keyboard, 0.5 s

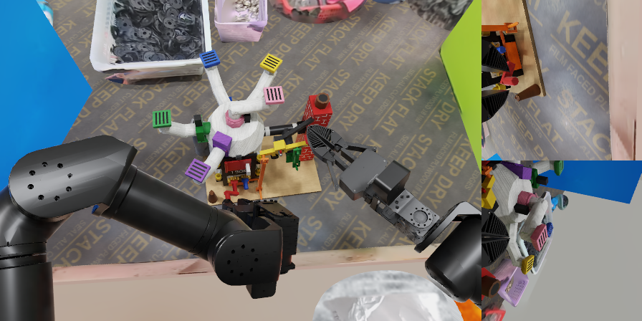R 140 603 337, -66 8 75, 71 -27 65, 0. L -11 768 249, -33 79 52, -94 -30 -14, 21. Camera 873, 0 91 42, 100 0 0

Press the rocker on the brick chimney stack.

R> d8 f21 w1
